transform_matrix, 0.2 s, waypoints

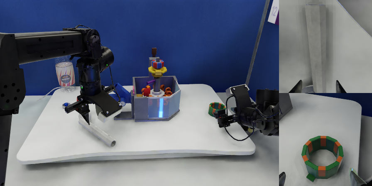R 416 -315 36, 88 27 -39, 29 -96 -1, 75. L 359 133 71, 6 2 -100, -69 72 -3, 41. Camera -209 29 465, 88 -6 -48, -7 -100 0
right matrix: 0.380 0.287 0.879 0.416 0.105 -0.958 0.267 -0.315 0.919 -0.009 -0.394 0.036; gripper: 0.075
left matrix: -0.719 -0.692 0.063 0.359 -0.692 0.722 0.024 0.133 -0.062 -0.027 -0.998 0.071; gripper: 0.041

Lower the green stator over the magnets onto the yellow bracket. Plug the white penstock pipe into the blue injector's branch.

right matrix: 0.366 0.264 0.892 0.419 0.105 -0.965 0.242 -0.320 0.925 0.005 -0.381 0.040; gripper: 0.076
left matrix: -0.717 -0.693 0.080 0.362 -0.694 0.719 0.012 0.133 -0.066 -0.047 -0.997 0.067; gripper: 0.042
